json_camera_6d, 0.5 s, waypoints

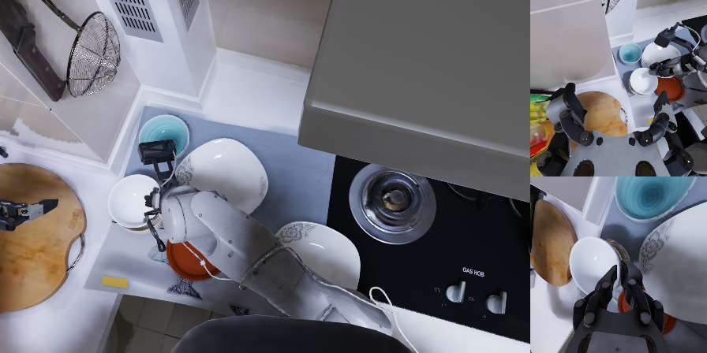R -230 36 900, -47 -13 87, 88 -18 45, 6. L -409 10 706, 39 -50 78, 88 46 -15, 121. Camera 957, 0 -32 -95
{"right": {"position": [-0.230, 0.036, 0.900], "rotation": [-0.097, -0.976, -0.196, 0.876, -0.177, 0.449], "gripper": 0.006}, "left": {"position": [-0.409, 0.010, 0.706], "rotation": [0.286, -0.736, -0.614, 0.875, 0.461, -0.145], "gripper": 0.121}}

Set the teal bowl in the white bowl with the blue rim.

{"right": {"position": [-0.228, 0.036, 0.904], "rotation": [-0.107, -0.974, -0.198, 0.875, -0.187, 0.447], "gripper": 0.024}, "left": {"position": [-0.409, 0.010, 0.706], "rotation": [0.286, -0.736, -0.614, 0.875, 0.461, -0.145], "gripper": 0.121}}
